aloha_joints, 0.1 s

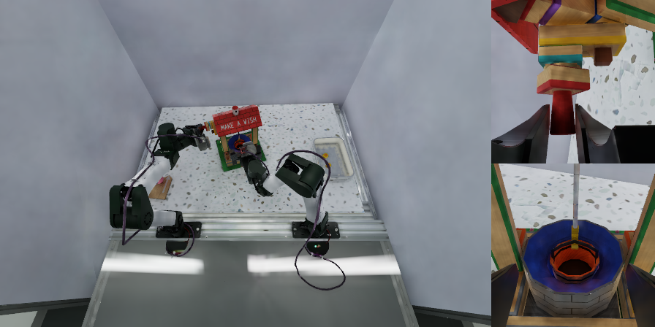R joints 55 111 41 76 37 -6, 352 13 136, 95 30 8, 30 -95 3, 85. L joints -4 75 46 10 38 77, 403 199 228, 71 -67 -23, -43 -15 -89, 18. Camera -208 -47 932, 51 5 -86, 1 -100 -5
[-0.075, 1.305, 0.802, 0.176, 0.656, 1.351, 0.21, 0.959, 1.942, 0.710, 1.324, 0.643, -0.098, 0.99]

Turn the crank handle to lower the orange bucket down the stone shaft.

[-0.083, 1.255, 0.792, 0.110, 0.670, 1.353, 0.13, 0.959, 1.942, 0.710, 1.324, 0.643, -0.098, 1.00]
